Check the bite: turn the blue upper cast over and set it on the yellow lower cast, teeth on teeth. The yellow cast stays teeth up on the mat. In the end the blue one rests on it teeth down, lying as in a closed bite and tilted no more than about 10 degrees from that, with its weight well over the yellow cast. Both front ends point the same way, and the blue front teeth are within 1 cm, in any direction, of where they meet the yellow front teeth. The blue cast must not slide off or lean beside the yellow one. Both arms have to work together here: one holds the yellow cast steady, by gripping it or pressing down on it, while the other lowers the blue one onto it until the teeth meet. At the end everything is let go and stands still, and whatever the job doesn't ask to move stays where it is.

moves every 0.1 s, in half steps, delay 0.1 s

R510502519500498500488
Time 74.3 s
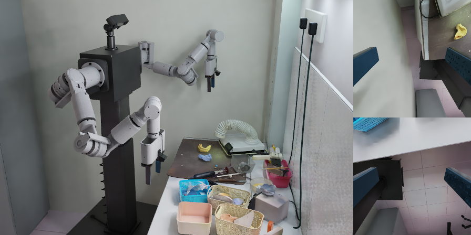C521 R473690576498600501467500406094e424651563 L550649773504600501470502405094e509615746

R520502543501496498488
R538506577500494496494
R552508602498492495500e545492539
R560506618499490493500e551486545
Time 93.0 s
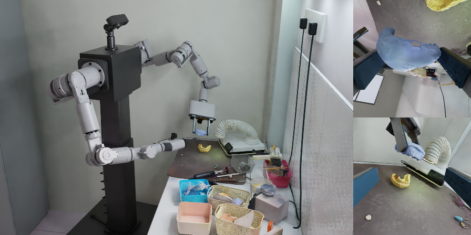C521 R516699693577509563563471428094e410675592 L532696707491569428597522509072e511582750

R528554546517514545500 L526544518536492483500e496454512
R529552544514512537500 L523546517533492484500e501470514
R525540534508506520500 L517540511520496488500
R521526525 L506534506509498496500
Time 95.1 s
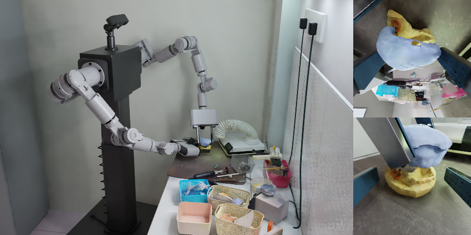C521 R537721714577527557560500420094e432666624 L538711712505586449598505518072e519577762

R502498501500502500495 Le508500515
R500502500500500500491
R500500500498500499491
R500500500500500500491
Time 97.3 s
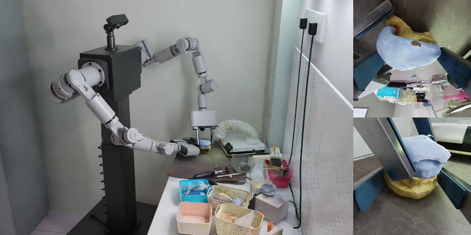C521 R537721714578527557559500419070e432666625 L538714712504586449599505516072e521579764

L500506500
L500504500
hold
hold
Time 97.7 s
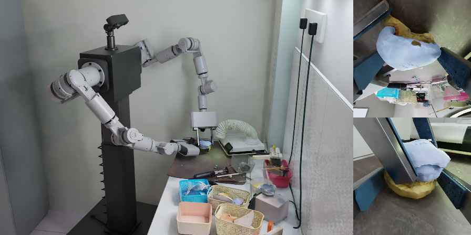C521 R537721714578527557559499419070e432666625 L539715712505586448599504516072e523580768

hold
hold
L499502502500500500516
L499502502500500500516
L500500500500500500509
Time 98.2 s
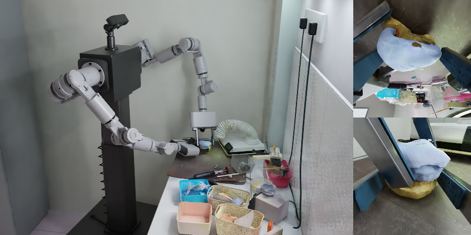C521 R537721714578527557559499419070e432666625 L538715712504586449599504516083e523581768

hold
hold
hold
R500500500500500500525
R500500500500500500525
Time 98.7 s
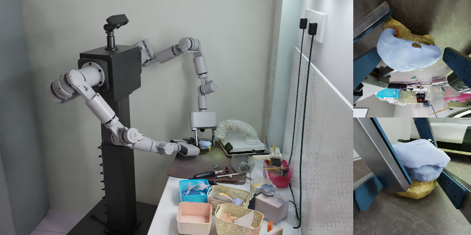C521 R537721714578527557559499419074e432666625 L538715712504586449599504516088e523581768

R499500502500500500516
hold
hold
hold
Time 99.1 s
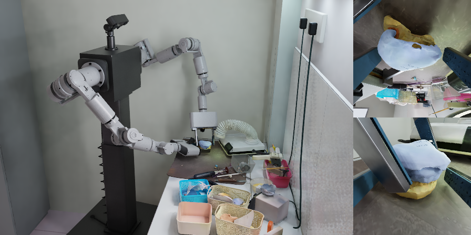C521 R537720715578527557559500419094e431666625 L538715712504586449599504516088e523580768

hold
R492496494 L500492504
R486494488 L499484511
R474486477 L500464518
R461480470 L499446524
R455474465 L499432527500500500506
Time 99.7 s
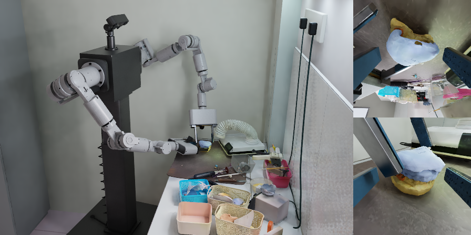C521 R533717712578526557559499420094e427670619 L537710715504586449599505516088e522575770

R454468462 L500428530500500500506
R462476469 L501440523
R472484476 L500456518
R486492488 L500478509
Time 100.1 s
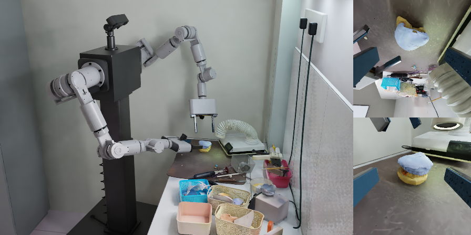C521 R525711706578526557559500420094e418675610 L537697720504586449599505516093e518564772

R497500496 L502492501
hold
hold
hold
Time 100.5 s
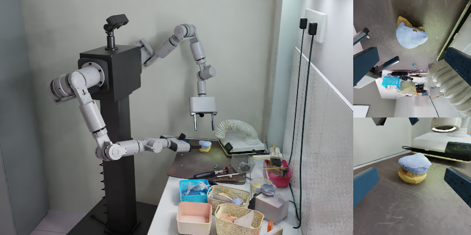C521 R524710705578526557559500419094e416676608 L537695721504586449599505516093e516561772

hold
hold
hold
hold
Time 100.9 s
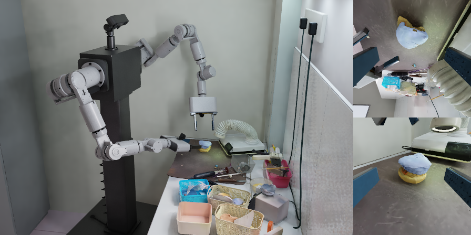C521 R524710705578526557559500419094e416676608 L537695721504586449599505516093e516561772

hold
hold
hold
hold
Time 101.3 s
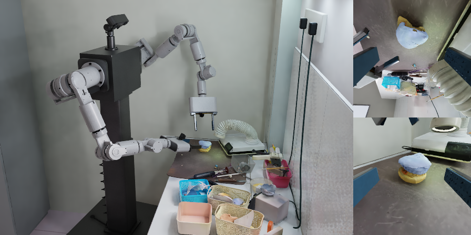C521 R524710705578526557559500419094e416676608 L537695721504586449599505516093e516561772

hold
hold
hold
hold
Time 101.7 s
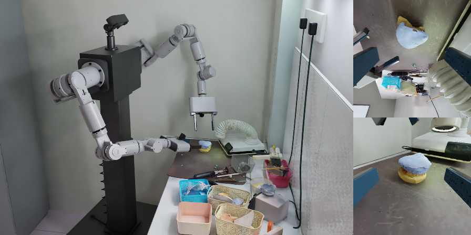C521 R524710705578526557559500419094e416676608 L537695721504586449599505516093e516561772

done
